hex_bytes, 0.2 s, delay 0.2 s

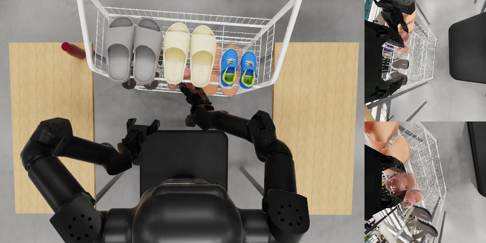R 23 1316 104, -22 85 47, -92 -34 19, 55. L -178 1219 -58, 14 89 44, -99 14 4, 94. Camera 1109, -1 100 -6, 100 1 0

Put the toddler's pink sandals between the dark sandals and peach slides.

7F87EA84E80080080092E846845789800800800029
